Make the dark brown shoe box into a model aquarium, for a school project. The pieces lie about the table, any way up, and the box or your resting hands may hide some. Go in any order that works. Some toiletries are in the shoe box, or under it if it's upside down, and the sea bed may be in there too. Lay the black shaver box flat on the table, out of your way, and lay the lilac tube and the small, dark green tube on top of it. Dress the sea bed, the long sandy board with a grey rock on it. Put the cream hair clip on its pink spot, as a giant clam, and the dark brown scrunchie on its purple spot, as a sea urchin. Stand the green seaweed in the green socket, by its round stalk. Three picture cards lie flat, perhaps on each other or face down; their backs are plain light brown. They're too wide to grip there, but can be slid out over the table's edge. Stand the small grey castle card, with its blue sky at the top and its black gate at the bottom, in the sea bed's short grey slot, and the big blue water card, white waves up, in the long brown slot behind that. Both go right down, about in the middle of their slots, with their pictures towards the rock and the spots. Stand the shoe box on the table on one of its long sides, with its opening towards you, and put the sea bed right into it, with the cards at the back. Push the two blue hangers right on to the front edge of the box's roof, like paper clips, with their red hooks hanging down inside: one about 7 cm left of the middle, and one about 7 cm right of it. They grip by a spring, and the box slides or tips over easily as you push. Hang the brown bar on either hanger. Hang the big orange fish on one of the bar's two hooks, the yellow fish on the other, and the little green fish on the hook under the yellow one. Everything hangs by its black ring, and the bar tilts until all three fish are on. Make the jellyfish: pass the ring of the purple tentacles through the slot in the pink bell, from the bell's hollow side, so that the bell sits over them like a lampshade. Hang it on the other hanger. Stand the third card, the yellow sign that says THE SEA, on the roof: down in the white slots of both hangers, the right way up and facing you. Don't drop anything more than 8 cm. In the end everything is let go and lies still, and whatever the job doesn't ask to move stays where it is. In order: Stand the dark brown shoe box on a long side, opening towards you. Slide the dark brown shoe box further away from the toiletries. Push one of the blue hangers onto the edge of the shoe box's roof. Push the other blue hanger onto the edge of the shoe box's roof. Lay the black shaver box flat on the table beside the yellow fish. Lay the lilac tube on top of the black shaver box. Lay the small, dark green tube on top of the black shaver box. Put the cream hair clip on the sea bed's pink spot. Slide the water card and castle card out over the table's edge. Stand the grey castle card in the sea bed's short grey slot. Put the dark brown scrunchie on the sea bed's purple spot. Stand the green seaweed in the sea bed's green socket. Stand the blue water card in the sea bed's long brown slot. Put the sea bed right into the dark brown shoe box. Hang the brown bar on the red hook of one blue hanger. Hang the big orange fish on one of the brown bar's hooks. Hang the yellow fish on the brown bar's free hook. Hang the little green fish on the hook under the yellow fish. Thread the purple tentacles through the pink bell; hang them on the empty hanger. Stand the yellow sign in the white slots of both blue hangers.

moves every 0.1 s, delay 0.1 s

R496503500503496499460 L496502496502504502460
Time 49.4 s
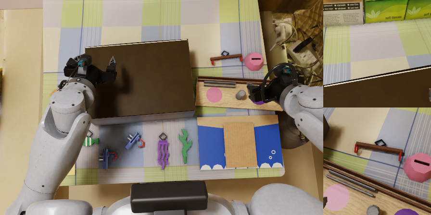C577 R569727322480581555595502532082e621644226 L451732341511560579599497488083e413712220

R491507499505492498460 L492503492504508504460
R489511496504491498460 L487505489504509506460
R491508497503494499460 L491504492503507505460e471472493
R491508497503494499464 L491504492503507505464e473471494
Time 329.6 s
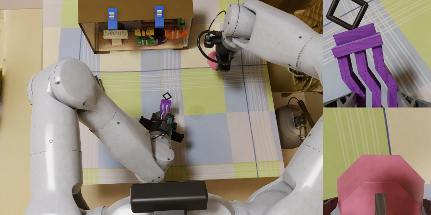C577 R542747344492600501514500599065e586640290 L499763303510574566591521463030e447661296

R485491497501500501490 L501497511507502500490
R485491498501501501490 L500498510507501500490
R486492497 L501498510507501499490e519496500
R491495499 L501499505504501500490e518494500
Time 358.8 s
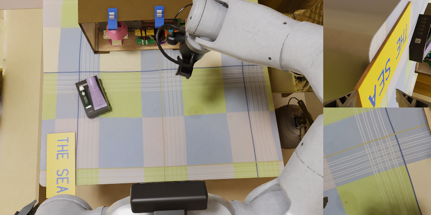C577 R513720333484599505528500596081e570613285 L401773232541535584502407538031e410682177

L507503499505494499500e512510497
L501501502
hold
hold
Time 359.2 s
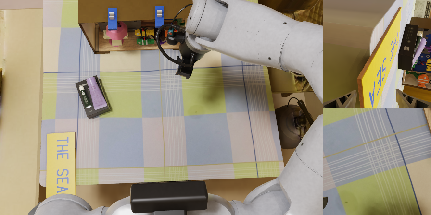C577 R513720333484599505528500596081e570613285 L403774232533529590499405531031e416687175

hold
L504508507
L507515515
L509514520
L509510521
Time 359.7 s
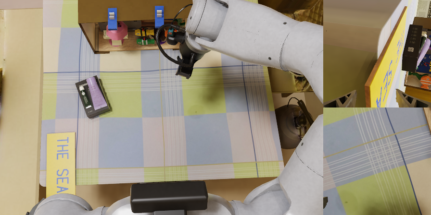C577 R513720333484599505528500596081e570613285 L405778235533529590499405531031e417689176

L507497517501500500482
L504485513501500500482
L501477508500500500491
L500472505
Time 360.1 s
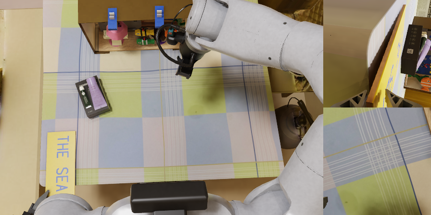C577 R513720333484599505528500596081e570613285 L407776242533529590499405531014e417688174

L500470504
L500470504
L500482502500500500486
L500494500500500500486
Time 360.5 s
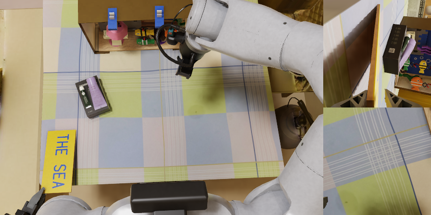C577 R513720333484599505528500596081e570613285 L407765244533529590499405531009e417679169

hold
hold
hold
L500494500
L500488500
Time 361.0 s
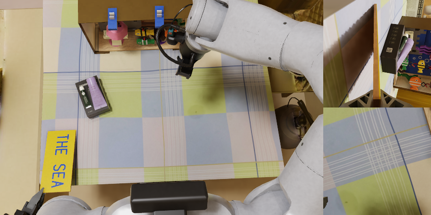C577 R513720333484599505528500596081e570613285 L407764244533529590499405531005e417677168

L500477500
L500469499
L500480499
L500494499
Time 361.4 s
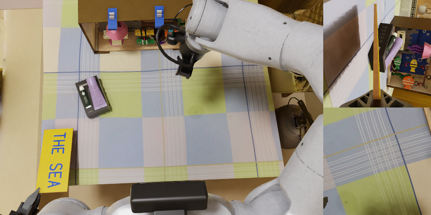C577 R513720333484599505528500596081e570613285 L407755244533529590499405531005e418670166

hold
hold
L506498508503499500496e503504499
L520494530511497501496e512517498
L539486560520493501496e523534499
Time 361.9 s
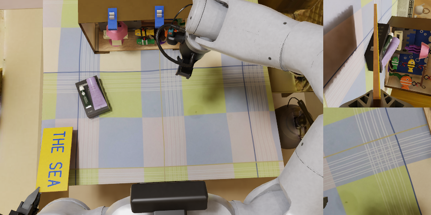C577 R513720333484599505528500596081e570613285 L409754247532526591500404527005e420672165

L552468586528488499496e533548503
L555443601534484497496e540557510
L549419603537481494496e544561520
L537402591536480490496e544557528
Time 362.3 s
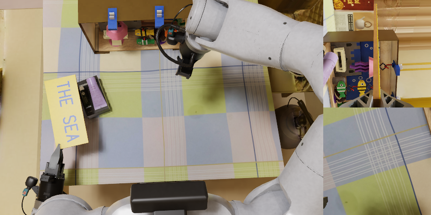C577 R513720333484599505528500596081e570613285 L426738282512488599500401488005e433689168

L524399570531481488496e540548531
L513413545524485489496e532535528
L506443523515491492496e520521519
L502477509506496496496e508509509
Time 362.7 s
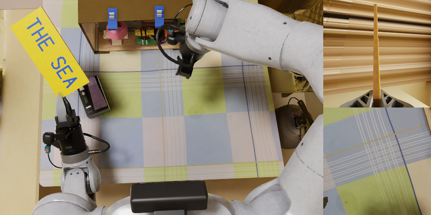C577 R513720333484599505528500596081e570613285 L433703307485452586496413451005e446706178

L501495502
hold
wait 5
R491501497499500503500e501503502
R467505488496499511500e502511507
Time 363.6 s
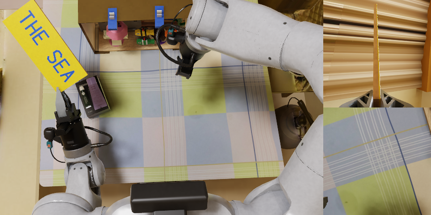C577 R513720332484599504528500596081e570614286 L434699308482449584495415448005e448708180

R436508476491499523500e502523514
R412504466486500532500e503534520
R400492464483503539500e503544522
R397475469482508544500e504551520
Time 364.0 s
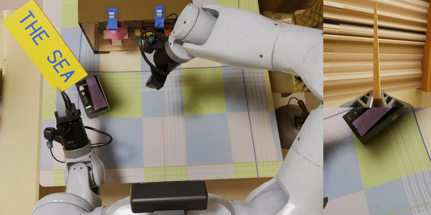C577 R483719321449585490524525594081e571623291 L434699308482449584495415448005e448708180

R407459481480513545500e506556517
R425449497478518543500e506559512
R447448516478522539500e506557507
R469454529479523534500e506552502
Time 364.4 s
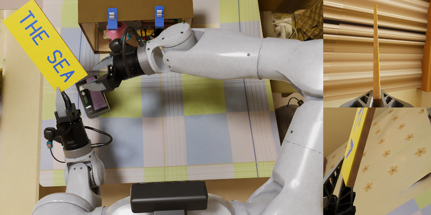C577 R447699316406533488513564576081e573644297 L434699308482449584495415448005e448708180

R487466535482521527500e505545498
R498480532485517519500e504535497
R502491522490511511500e502521497
R502498509496505504500e501509499
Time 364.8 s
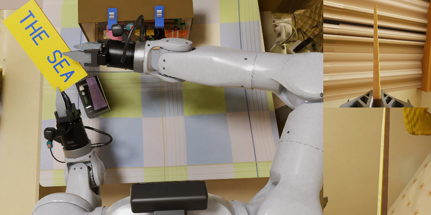C577 R441686328401499511505584555081e574660297 L434699308482449584495415448005e448708180

R501500502
hold
hold
hold
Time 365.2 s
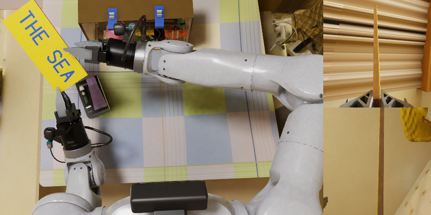C577 R441686329401497514505585553081e574662297 L434699308482449584495415448005e448708180

hold
R497500501500500500460
R494500502500500500460
R492500501500500500463
R492500500500499500482
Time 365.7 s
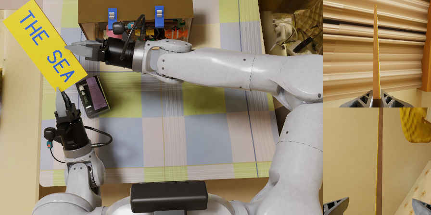C577 R440686330401497515505585553042e573662297 L434699308482449584495415448005e448708180

R492500500500499500493
R493500500
R494500499
R496500500
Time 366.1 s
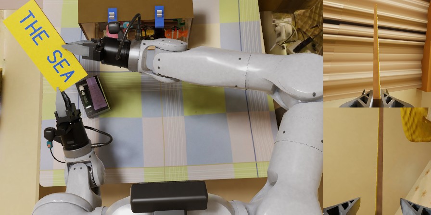C577 R438686330401497514505585553030e571662298 L434699308482449584495415448005e448708180

R495500500
R495500500
R495500499
R495500500
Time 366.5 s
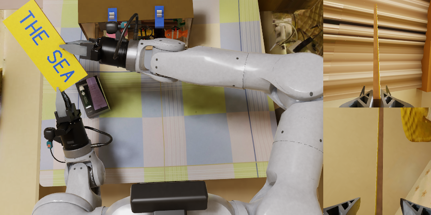C577 R437686330401497514505585553030e570662298 L434699308482449584495415448005e448708180

R494500500
R495499500
R495499500500500500487
R495500500500500500487
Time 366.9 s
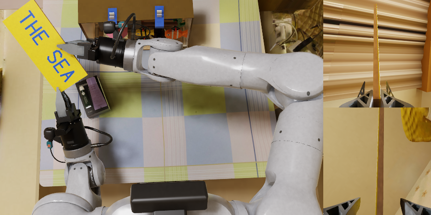C577 R435686330401497514505585553027e569663298 L434699308482449584495415448005e448708180

R495500500500500500493
R495500500
R496500500500500500482
R498500499500500500482
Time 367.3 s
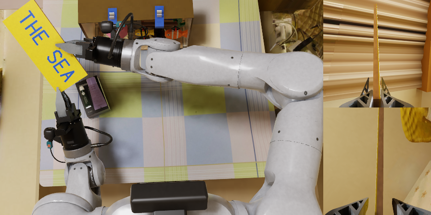C577 R434686331401497514505585553012e568663299 L434699308482449584495415448005e448708180

R499500500500500500494
hold
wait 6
L500500500500501500526
L500500500500501500526
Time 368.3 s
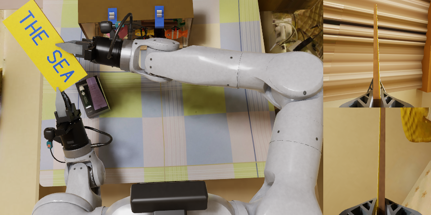C577 R433686331401497514505585553004e567663299 L434699308482449584495415448008e448708180

L499500500500500500517
hold
hold
hold
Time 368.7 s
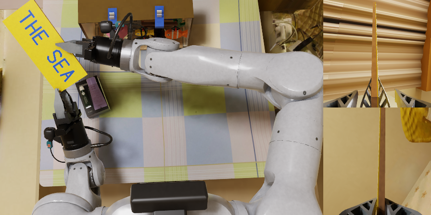C577 R433686331401497514505585553004e567663299 L434699308483449584495415448029e448708180

hold
L501506491
L503512482
L503512487
L503511489
L504509487
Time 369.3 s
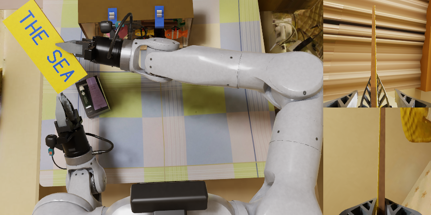C577 R433686331401497514505585553004e567663299 L434702303482449584495415447029e449706177

L504512487
L503509489
L503508491
L503506493
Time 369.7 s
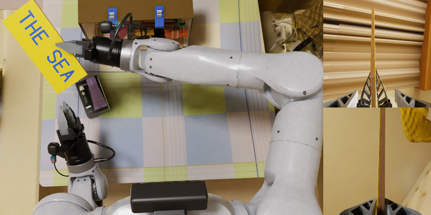C577 R433686331401497514505585553004e567663299 L435705298482449584495415447029e449703175

L503506494
L503506494
L503506495
L503505495
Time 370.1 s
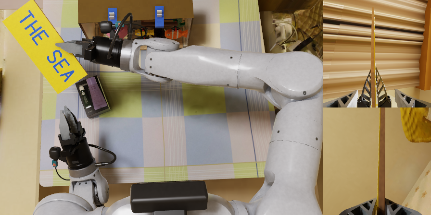C577 R433686331401497514505585553004e567663299 L436706296482449584495415447029e450702174

L502504497
L502503499
L502501500
L501501500
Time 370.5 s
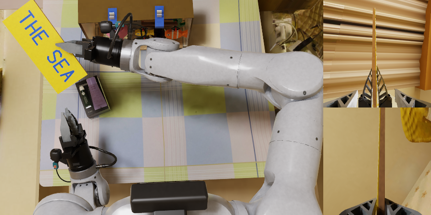C577 R433686331401497514505585553004e567662299 L436707295482449584495415448029e450702173

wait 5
R500501502503499500496e499498501
R502503507509496498496e495492502
R506507514518493494496e491484504
R512510522526490489496e487476505
R519515527531487484496e484471505
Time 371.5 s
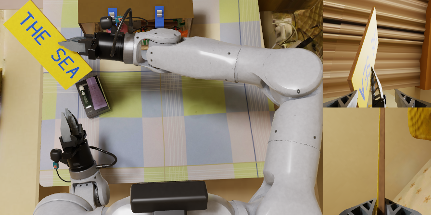C577 R435688333400500505504573568004e564658300 L436707295482449584495415448029e450702173

R529516533533485479496e481466504
R542516539532484474496e479463502
R554509545530485470496e479462499
R563499549527488468496e480464497
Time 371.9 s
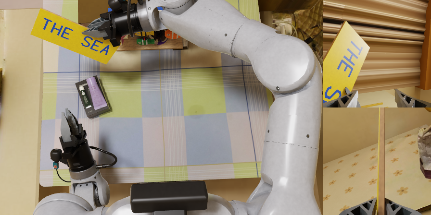C577 R449697345406533488499534594004e557646300 L436707295483449584495415448029e450702173

R565486549523492468496e481467495
R561478543518496472496e484472494
R548474533513498479496e487478495
R530481520508500487496e492487496
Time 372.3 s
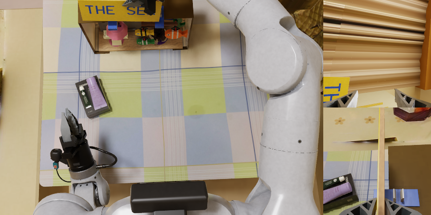C577 R474693363430571493496505600005e551634299 L436707295483449584495415448029e450702173

R511490509504500495496e497494498
R502497502
hold
hold
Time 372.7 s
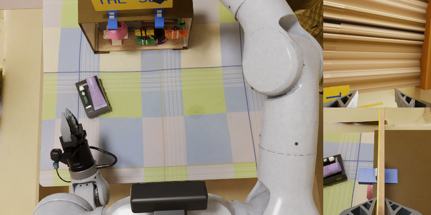C577 R479689367435576497495500600005e549631298 L436707295483449584495415448029e450702173

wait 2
R501502500
R501503500
R500504500
R501505500
R501504500
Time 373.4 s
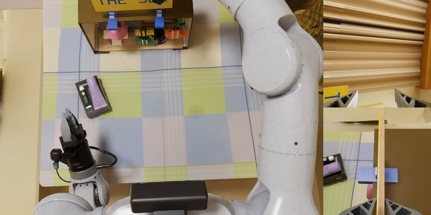C577 R479690367436576497495500600005e549632298 L436707295483449584495415448029e450702173

R501504500
R501504500
R501504500
R502504501
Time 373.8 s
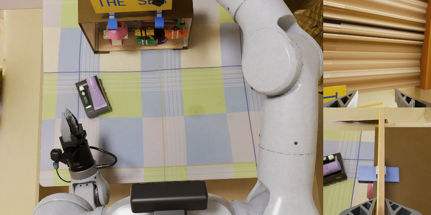C577 R479692367436576497495500600005e549632298 L436707295483449584495415448029e450702173

R502504501
R501503501
R501503500
R501504500
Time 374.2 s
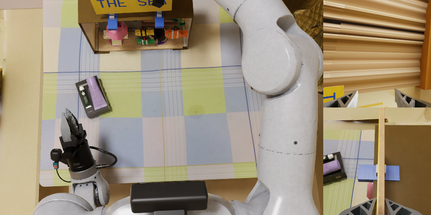C577 R479693367436576497495500600005e549632298 L436707295483449584495415448029e450702173

R502505501
R502504501
R502503501
R501503501
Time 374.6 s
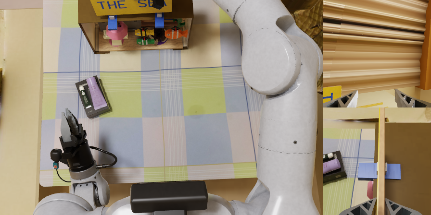C577 R479695367436576497495500600005e549633298 L436707295483449584495415448029e450702173

R501504501
R501505500
R501503501
R502502500
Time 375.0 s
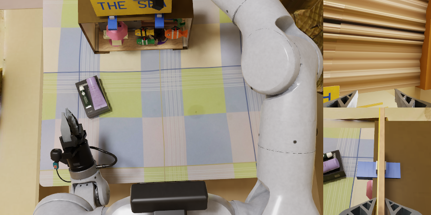C577 R479696367436576497495500600005e549634299 L436707295483449584495415448029e450702173

R502503501
R502503501
R502503501
R501504500
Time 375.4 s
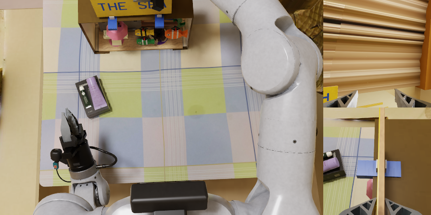C577 R479697367436576497495500600005e549634299 L436707295483449584495415448029e450702173

R501504500
R502504500
R502505500
R502505500
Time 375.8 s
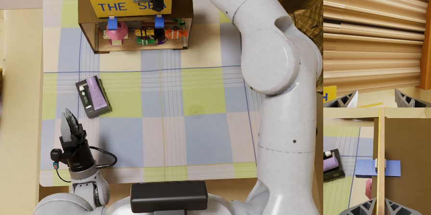C577 R479698367436576497495500600005e549634299 L436707295483449584495415448029e450702173

R502504500
R501504500
R501505500
R501504500
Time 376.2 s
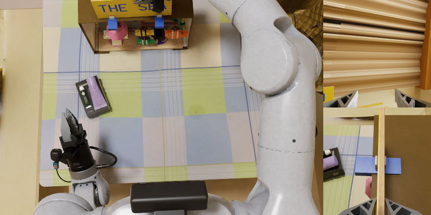C577 R479700367436576497495500600005e549635299 L436707295483449584495415448029e450702173

R501502500
R500500500
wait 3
R500500500500500500518
R500500500500500500518
R500500500500500500513
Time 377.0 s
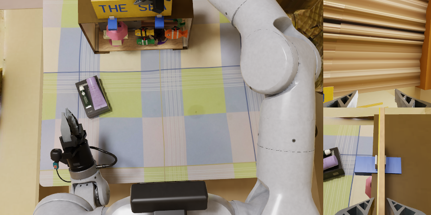C577 R479700367436576497495500600014e549635299 L436707295483449584495415448029e450702173

hold
hold
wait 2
R504495500
R509489500
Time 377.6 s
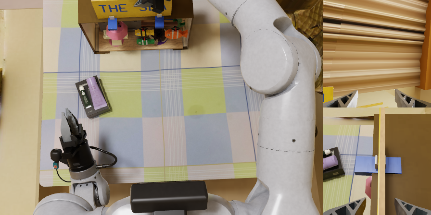C577 R479700367436576497495500600021e550635299 L436707295483449584495415448029e450702173

R518479500500500500518
R524473499501500500518
R523469490501501500510
R521468479
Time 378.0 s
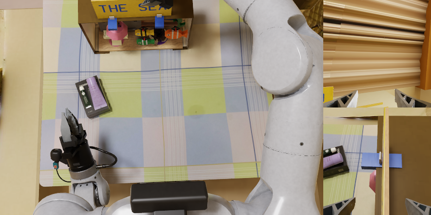C577 R485692365436577496494500600039e554630297 L436707295483449584495415448029e450702173

R513479486
R507491497
R502499500
hold
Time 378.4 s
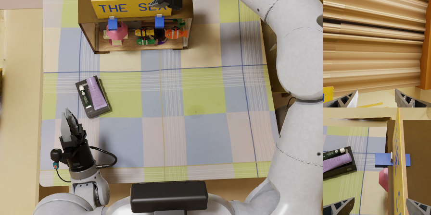C577 R489686361436577497495500600039e560622293 L436707295483449584495415448029e450702173

hold
hold
hold
hold
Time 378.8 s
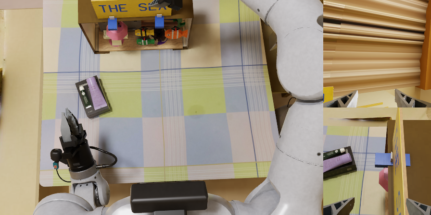C577 R489686361436577497495500600039e560622293 L436707295483449584495415448029e450702173

hold
hold
hold
hold
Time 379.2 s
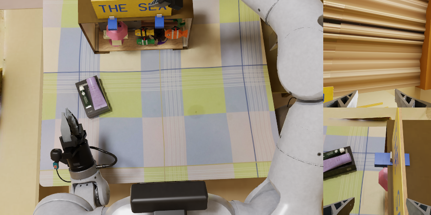C577 R489686361436577497495500600039e560622293 L436707295483449584495415448029e450702173

hold
hold
hold
hold
